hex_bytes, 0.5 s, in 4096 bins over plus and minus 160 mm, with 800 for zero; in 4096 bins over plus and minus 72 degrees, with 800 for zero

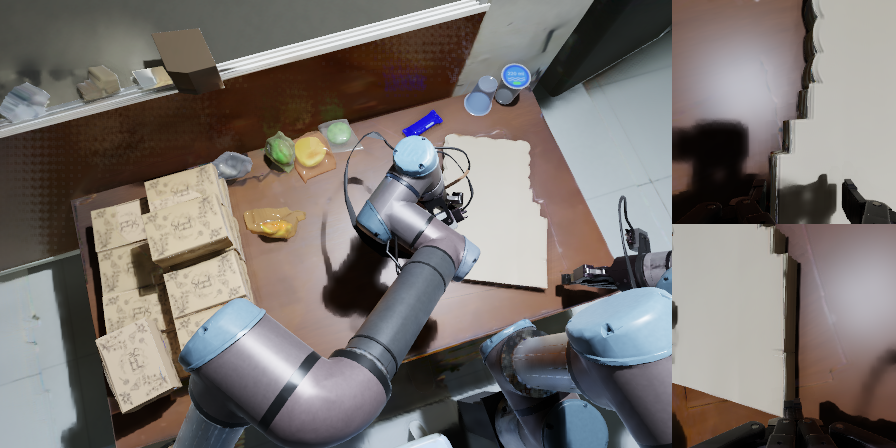R 518 1090 208, -57 82 7, 81 58 -10, 0. L 229 1090 366, 29 96 -3, 95 -30 -11, 64. Camera 1146, 0 95 30, 100 0 0

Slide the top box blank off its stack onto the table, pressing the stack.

804806833800800800FFF7F77FC824800800800448
